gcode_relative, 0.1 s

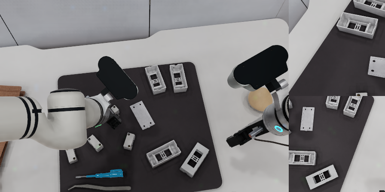R 298 -199 162, 19 8 -98, 42 -91 0, 52. L 439 76 41, 41 -15 -90, -79 -55 -27, 31. Camera 92 34 789, 45 -6 -89, -13 -99 0

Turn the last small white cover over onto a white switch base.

T1 G91 G1 X0.0 Y0.0 Z0.0 A0.0 B0.0 C0.0 S52.3
T2 G91 G1 X-0.3 Y0.6 Z8.6 A0.0 B0.0 C0.0 S34.4
